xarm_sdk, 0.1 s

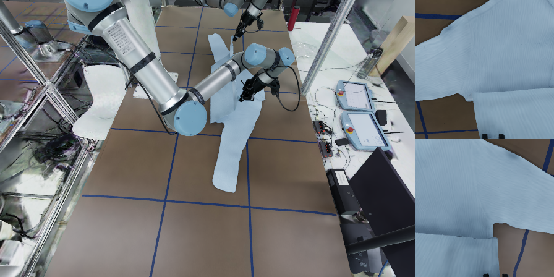R 536 -321 225, -49 10 -87, 4 -99 -13, 10. L 507 209 244, -48 -10 -87, 4 -100 9, 13. Camera 418 -1128 993, -4 58 -82, 100 7 0
right.set_servo_cartesian([536.5, -321.0, 224.6, -171.2, 28.6, 6.6])
right.set_gripper_position(99)
left.set_servo_cartesian([506.9, 209.0, 243.6, 174.0, 29.0, -0.7])
left.set_gripper_position(128)

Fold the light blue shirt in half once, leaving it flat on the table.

right.set_servo_cartesian([586.0, -318.1, 148.6, -169.7, 42.3, 7.0])
right.set_gripper_position(3)
left.set_servo_cartesian([561.0, 212.6, 165.5, 172.6, 43.1, -1.1])
left.set_gripper_position(0)
